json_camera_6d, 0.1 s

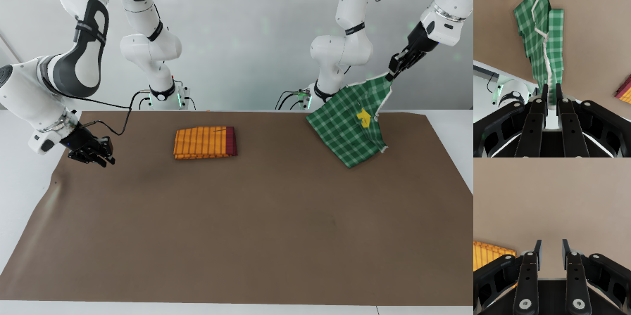R -407 13 845, 30 54 79, -94 30 15, 28. L 478 -252 829, -19 52 84, -86 32 -39, 12. Camera 879, 1 -59 -81
{"right": {"position": [-0.407, 0.013, 0.845], "rotation": [0.151, 0.787, -0.599, -0.943, 0.296, 0.152], "gripper": 0.028}, "left": {"position": [0.478, -0.252, 0.829], "rotation": [0.466, 0.795, -0.388, -0.865, 0.316, -0.390], "gripper": 0.012}}

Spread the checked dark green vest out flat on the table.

{"right": {"position": [-0.407, 0.013, 0.845], "rotation": [0.151, 0.787, -0.599, -0.943, 0.297, 0.152], "gripper": 0.028}, "left": {"position": [0.486, -0.307, 0.784], "rotation": [0.549, 0.771, -0.322, -0.804, 0.381, -0.457], "gripper": 0.000}}
